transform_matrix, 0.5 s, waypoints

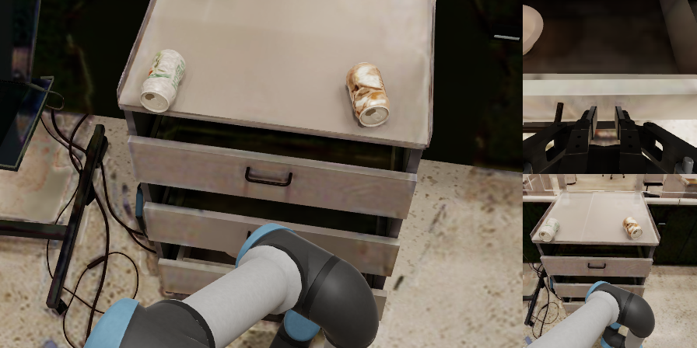R 581 -72 155, 61 -3 -79, -6 -100 0, 22. Camera -247 -56 1764, 59 7 -80, 12 -99 0
matrix: 0.791 -0.057 0.610 0.581 -0.046 -0.998 -0.034 -0.072 0.611 -0.001 -0.792 0.155; gripper: 0.022

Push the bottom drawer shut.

matrix: 0.784 -0.056 0.619 0.578 -0.045 -0.998 -0.034 -0.070 0.620 -0.001 -0.785 0.162
